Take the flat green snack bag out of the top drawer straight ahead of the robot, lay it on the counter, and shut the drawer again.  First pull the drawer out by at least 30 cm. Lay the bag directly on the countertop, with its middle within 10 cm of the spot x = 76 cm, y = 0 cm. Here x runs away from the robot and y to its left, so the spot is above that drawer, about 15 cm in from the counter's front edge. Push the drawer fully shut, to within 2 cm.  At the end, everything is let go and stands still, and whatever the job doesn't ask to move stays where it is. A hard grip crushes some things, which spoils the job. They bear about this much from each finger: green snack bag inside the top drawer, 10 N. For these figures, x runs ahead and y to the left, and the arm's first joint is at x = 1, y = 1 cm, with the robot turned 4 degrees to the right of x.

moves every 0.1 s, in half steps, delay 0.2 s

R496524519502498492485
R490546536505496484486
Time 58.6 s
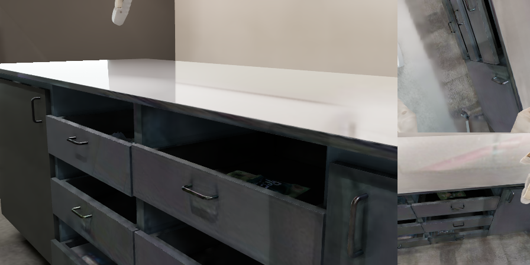C511 R498496411516594531408525471158e405457347

R484554539504496481492
R488530521502498489500
R487530522502498489485
R490546536503496483485
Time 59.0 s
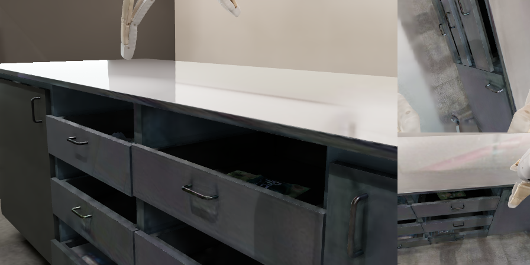C511 R496505418524591534411535469144e400457345

R484554539503494483492
R489532522502498489500
R489532522502498489486
R488544535505496484486
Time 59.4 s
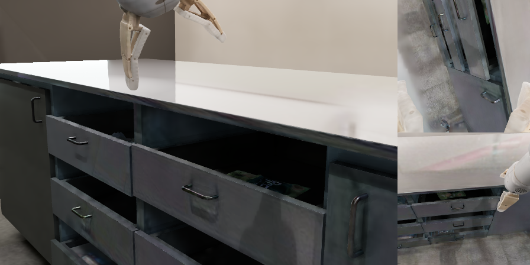C511 R494514425533587536416545468130e395456344

R483556541504496481492
R488532523503498488500
R488532523502496489485
R490544536503496483485
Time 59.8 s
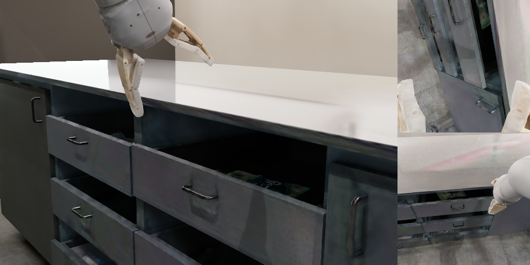C511 R492522432541582540422554468116e392456344

R484556542503494483492
R487534525502496489500
R487536525502496489485
R488546539503496483485
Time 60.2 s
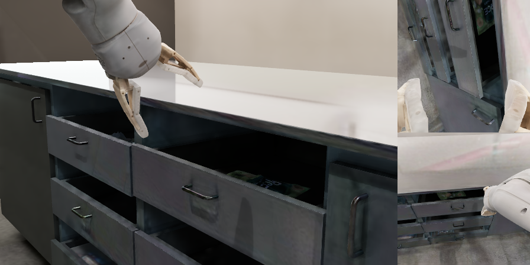C511 R491530438548577543429563468101e392456345

R483558544503494483492
R485538528501494491500
R486538527501494491486
R488548539505496484486
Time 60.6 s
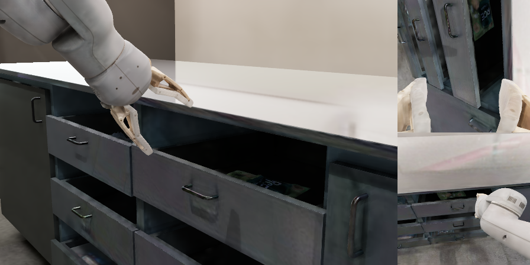C511 R489539445555570546437571468087e395456348

R481564547503494483492
R486542531501494491500
R487540530501494491485
R489548538503496483485
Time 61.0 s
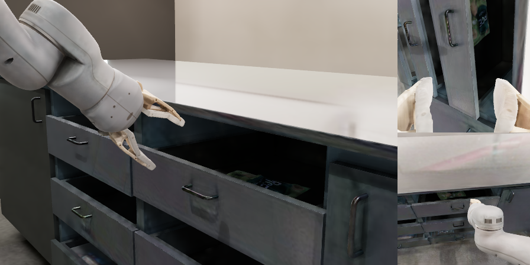C511 R487547451561562549445578470073e400456351

R481564547501492482492
R483544532501494491500
R492544533501494491486
R503548542505496484486
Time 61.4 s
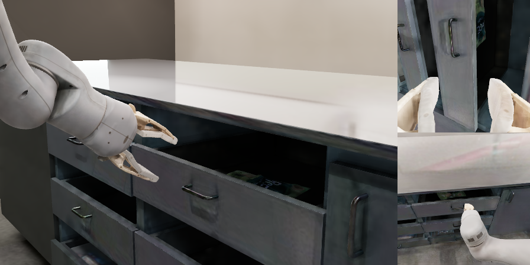C511 R485557459566554552455584470059e413459359

R496562546503494488493
R507556544500494496500
R518548541
R525538532
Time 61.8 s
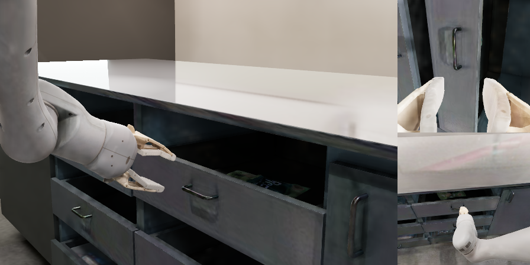C511 R487565467570545556465589472046e427463367

R513522517
R513516513
R519512516
R517516515
